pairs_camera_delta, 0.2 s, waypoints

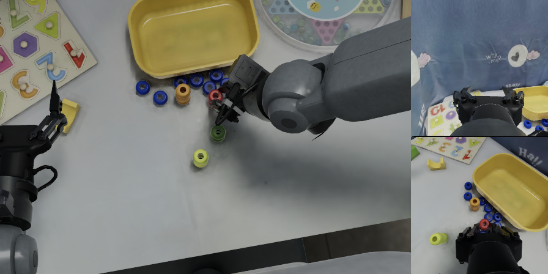R 21 -76 1076, -36 -5 93, 50 -85 15, 27. L -285 -83 897, -4 -90 44, 100 -3 2, 89. Camera 1080, 0 -18 -98

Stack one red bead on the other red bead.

R: position x=+0 y=+2 z=+2 rotation rx=-0.2 ry=-0.1 rz=-0.1 grip=-20
